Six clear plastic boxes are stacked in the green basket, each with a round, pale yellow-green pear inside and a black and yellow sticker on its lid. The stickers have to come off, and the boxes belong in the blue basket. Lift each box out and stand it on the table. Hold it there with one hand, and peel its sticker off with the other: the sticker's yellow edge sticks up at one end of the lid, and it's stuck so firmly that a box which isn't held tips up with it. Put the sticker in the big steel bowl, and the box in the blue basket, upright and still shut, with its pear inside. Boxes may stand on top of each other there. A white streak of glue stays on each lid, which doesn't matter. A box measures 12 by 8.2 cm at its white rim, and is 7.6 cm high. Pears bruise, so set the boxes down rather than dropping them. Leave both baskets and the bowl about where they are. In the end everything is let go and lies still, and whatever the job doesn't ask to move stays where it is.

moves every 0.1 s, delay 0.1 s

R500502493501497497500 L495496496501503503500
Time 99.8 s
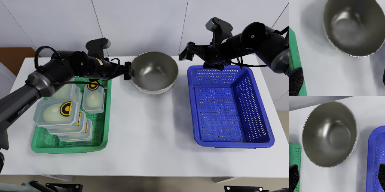C560 R536624356453579539587549505100 L473628347534583543594470482100

R500504487502494494500 L490491492502507506500
R501509469505485486500 L477480481505516513500
R501510454508478480500 L465468473509524519500
R502512444511473475500 L456461466511530524500
R502513442512471473500 L452460463512533527500
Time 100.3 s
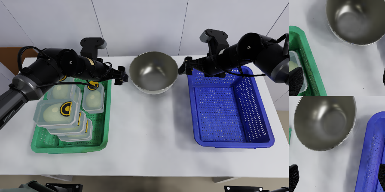C560 R535629342461586532592532525100 L464621340529586542591488460100

R503511449511473476500 L451466461512534528500
R503509457510477479500 L451470461512535528500
R503504472508484485500 L451479461512535528500
R502501482507489490500 L451488460511535529500
R502498492505494495500 L452498460511535529500
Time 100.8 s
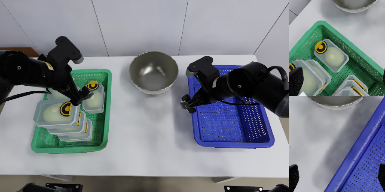C560 R536634324477592531584503555100 L443609325517588545559527424100

R500497497504498499500 L453503461511534528500
R500496500 L459508466510530525500
R499496501 L467510471509527521500
R499496501 L479508479506520514500
R499496501 L487506487505514509500
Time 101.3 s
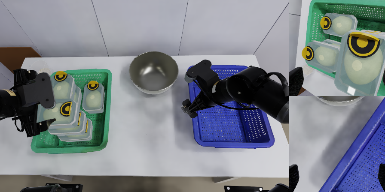C560 R536634323478592532583501556100 L426612313508586550516549414100

R500497501 L495502494504508504500
R500498501 L500499497503504501500
L502497499
L502497500
L502497500
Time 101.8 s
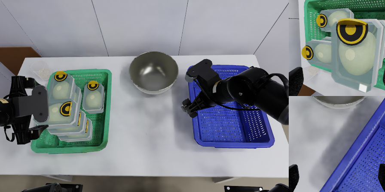C560 R536634323477591534583500556100 L424614310508585552505551414100

L502497500
L502498500
hold
hold
hold
